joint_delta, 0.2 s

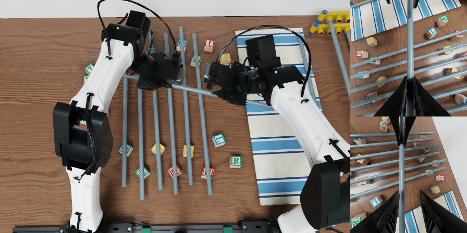R joints 13 99 77 -40 -27 -62, 388 -88 177, 32 52 -79, 95 -22 24, 40. L joints -16 126 114 -72 34 89, 411 46 150, -7 -56 -83, -97 24 -8, 12. Camera 17 31 925, 35 0 -94, -1 -100 0

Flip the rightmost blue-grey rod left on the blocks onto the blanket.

R507506481511513508501 L508501505498518494488
